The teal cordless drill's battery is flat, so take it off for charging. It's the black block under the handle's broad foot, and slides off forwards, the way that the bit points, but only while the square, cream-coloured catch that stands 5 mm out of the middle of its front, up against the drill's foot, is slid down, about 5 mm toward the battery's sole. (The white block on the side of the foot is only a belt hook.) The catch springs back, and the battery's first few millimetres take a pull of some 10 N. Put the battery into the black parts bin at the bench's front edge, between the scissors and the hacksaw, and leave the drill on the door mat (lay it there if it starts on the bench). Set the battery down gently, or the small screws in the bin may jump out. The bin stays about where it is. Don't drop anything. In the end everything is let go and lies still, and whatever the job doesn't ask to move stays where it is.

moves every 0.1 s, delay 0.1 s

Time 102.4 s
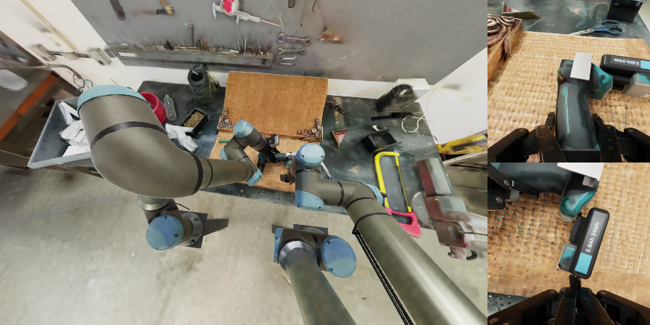C567 R550676292508600497600492496000 L538679330561579492490498401052

hold
R499500500500503499540
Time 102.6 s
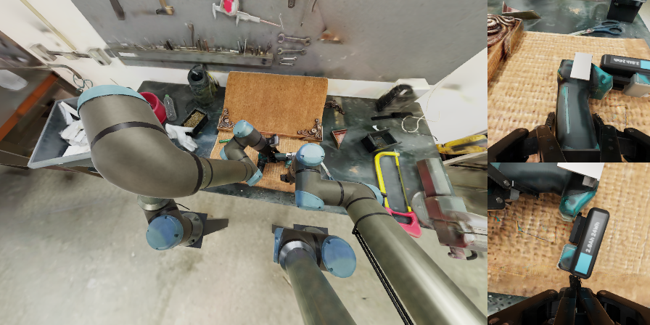C567 R550676292508600497600492496000 L538679330561579492490498401052

R498500500500506498540
R497500501500510498540
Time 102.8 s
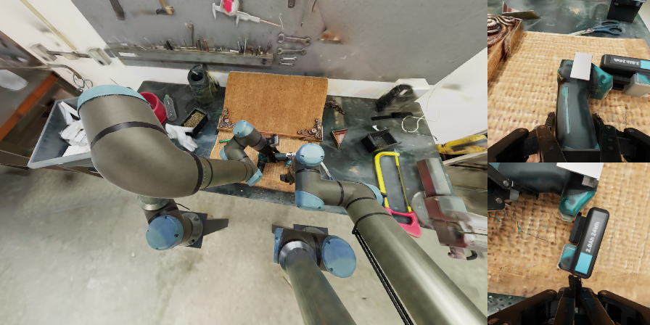C567 R550676292509600497599491493016 L538679330561579492490498401052

R497500502500512498540
R497500501500514498535
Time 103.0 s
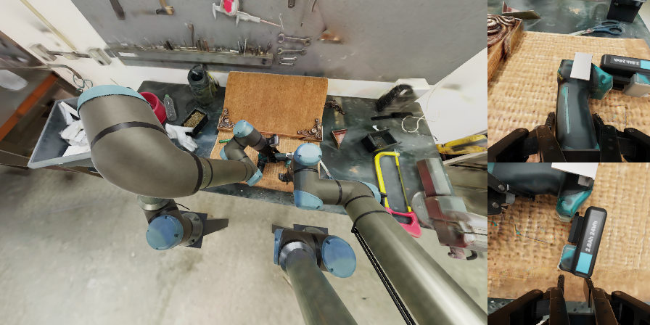C567 R549675293510599497598490486042 L538679330561579492490498401052

R497500501500514497522
R497500501500513497509
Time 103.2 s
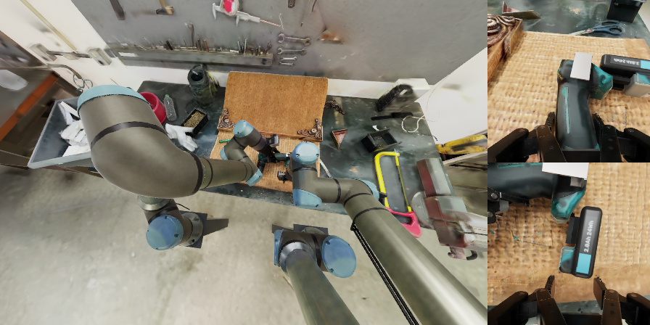C567 R548675293512599495596487475064 L538679330561579492490498401052

R497500502500512497500
R500500508500509499500
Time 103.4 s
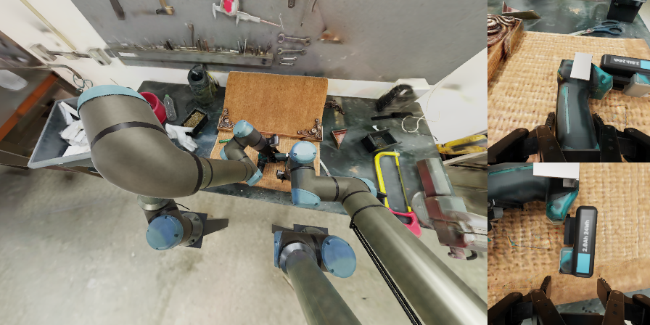C567 R548675293513599495594486468064 L538679330561579492490498401052

R504500514500506499500
R507501521
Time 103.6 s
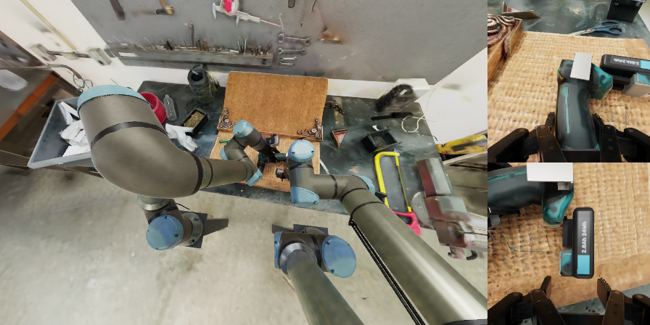C567 R548676295513599494593486465064 L538679330561579492490498401052

R508501522
R507501519
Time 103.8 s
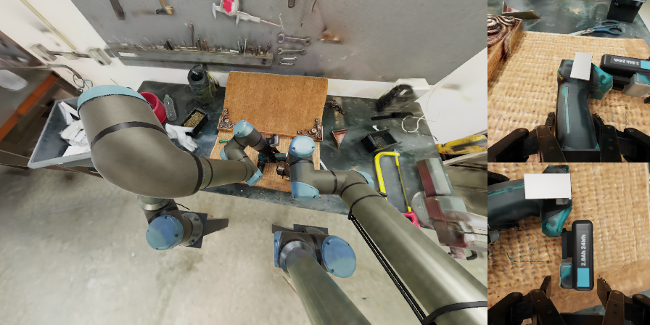C567 R550676299513599494592485464064 L538679330561579492490498401052

R506500514
R503500507500500500460
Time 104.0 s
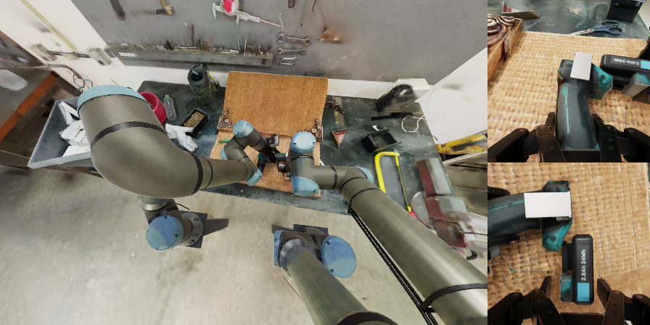C567 R551676302513599494592485464064 L538679330561579492490498401052

R502500503500500500460
R501500500500500500460
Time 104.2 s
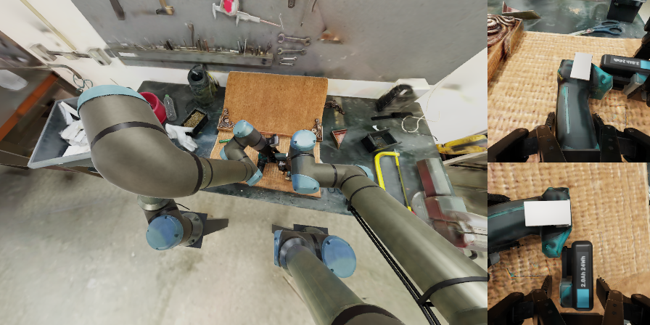C567 R551676303513599494592485464045 L538679330561579492490498401052

R501500500500500500460
R500500500500500500461
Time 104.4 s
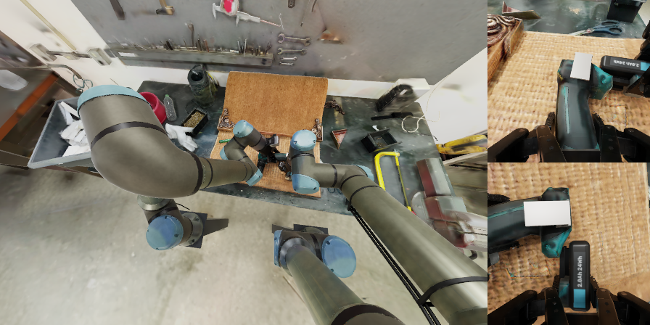C567 R551676303513599494592485464040 L538679330561579492490498401052

R500500500500500500461
R500500500500500500461
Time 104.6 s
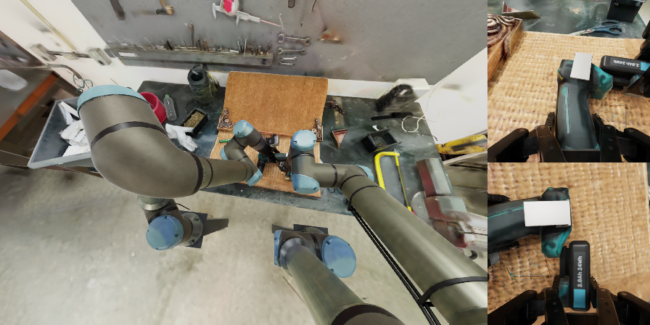C567 R551676303513599494592485464040 L538679330561579492490498401052

hold
R500497494
R499494488
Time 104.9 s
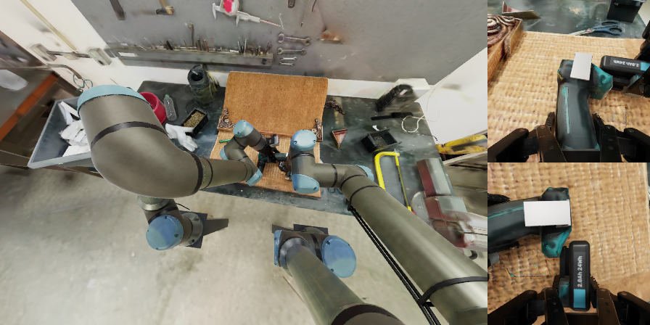C567 R551676302513599494592485464039 L538679330561579492490498401052

R507482483 L500501500
R516472484
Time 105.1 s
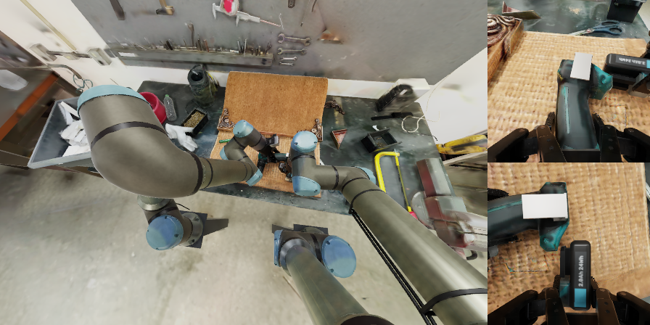C567 R552674299513599494592485464038 L538679330561579492490498401052

R532459484500497500490 L500501500500500500529
R542454484500494501490 L500501500500500500529
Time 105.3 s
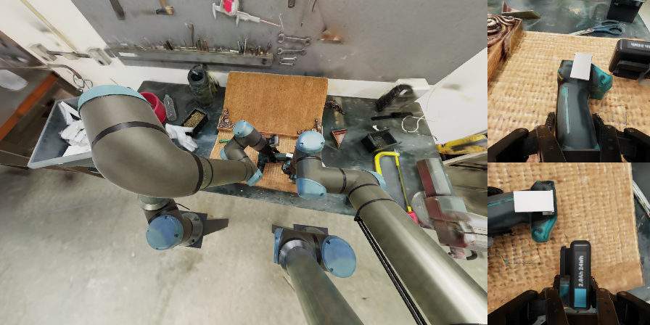C567 R556667296513599494593485465038 L538679330562578492490498401052

R556463483500483502490 L500501500500500500529
R563476483500474503490 L500501500500500500521
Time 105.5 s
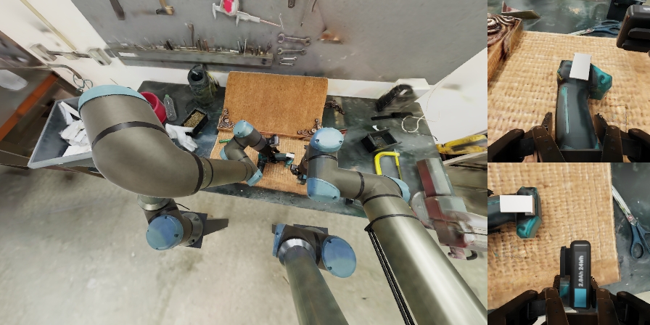C567 R566658293512599495595487472038 L538679330562578492490498401070

R569489482499466503490 L496494501500500500509
R545494488499477502490 L496494501
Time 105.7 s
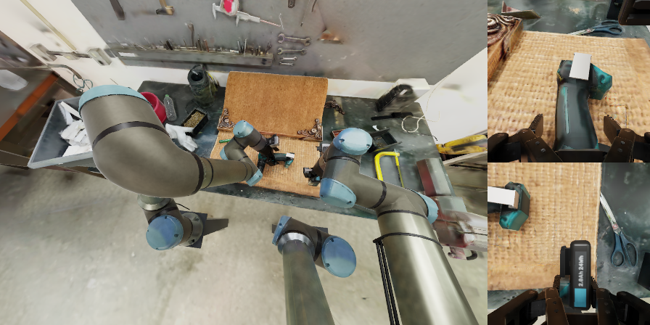C567 R578656290511599497599488493038 L538679330561578492490498401080

R547497488499475503490 L492489501
R552496487499472504490 L484479501
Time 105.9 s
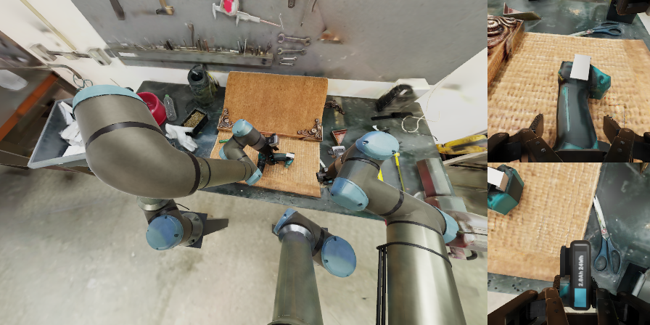C567 R585656288510599498599490506038 L537678330562578492490498401080

R548496488499475503490 L486480501
R548496488499474503490 L482473502
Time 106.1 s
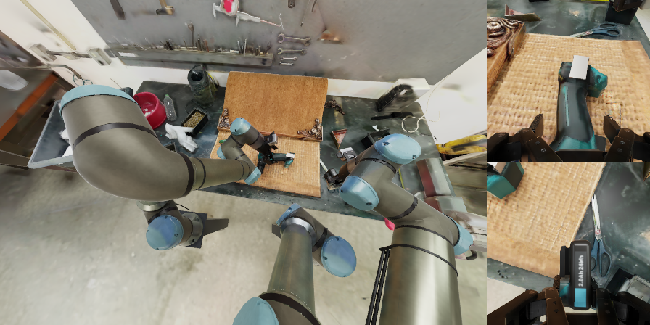C567 R597655284508600499596493526038 L534672331562578492490498401080

R555496487499470503490 L478469502
R575495481499461504490 L469455503
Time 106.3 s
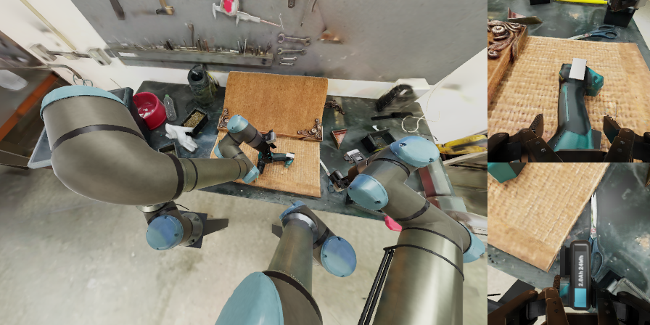C567 R606654282506600499590495542038 L530668331561578492490498401080

R572495482499462504490 L469453504
R571495482499462504490 L471452505
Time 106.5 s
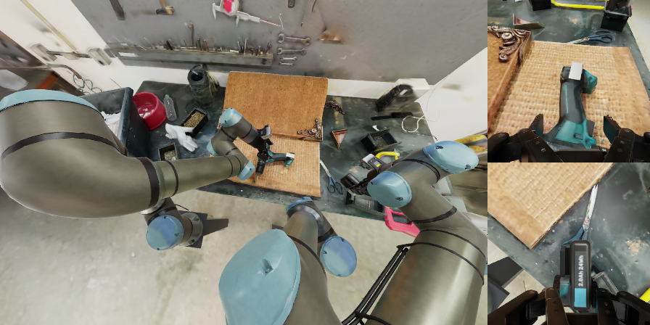C567 R622653278503600500573498568038 L523657332561579492490498401080

R559500484499470503490 L475455506
R548505485500477503490 L480459505
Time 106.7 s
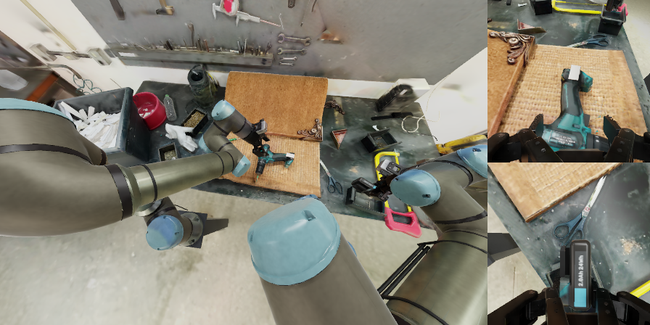C567 R631653275501600500561499579038 L520651333561579492490498401080

R532515485500489502490 L487472504
R525521484500494501490 L492481503
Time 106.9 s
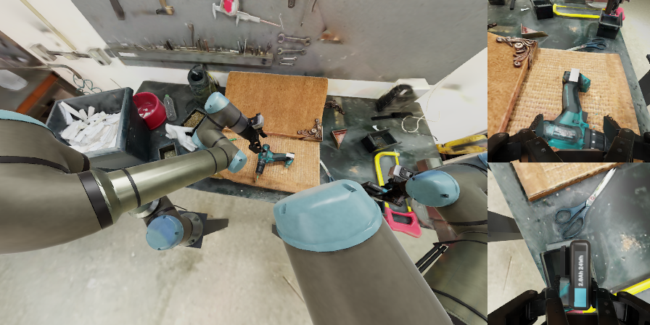C567 R638655273500600500553500585038 L517645333561579492490498401080

R514520488 L496492502
R510515491 L498495501
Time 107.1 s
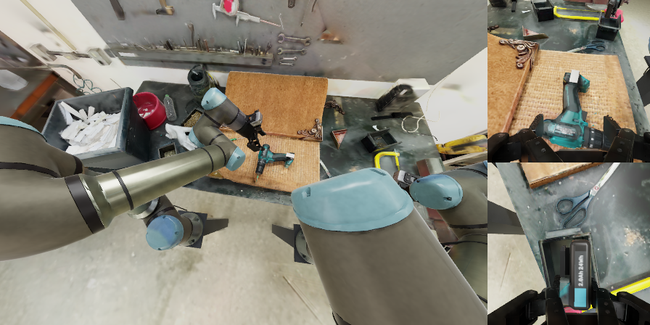C567 R641659270500600500553500585038 L516643334561579492490498401080

R504507496
R502503498
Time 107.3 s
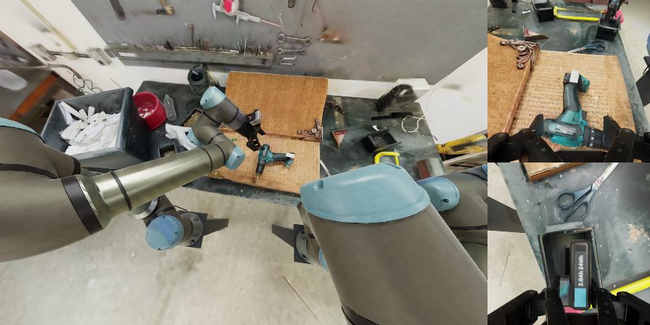C567 R642661269500600500553500585038 L516643334561579492490498401080

hold
hold
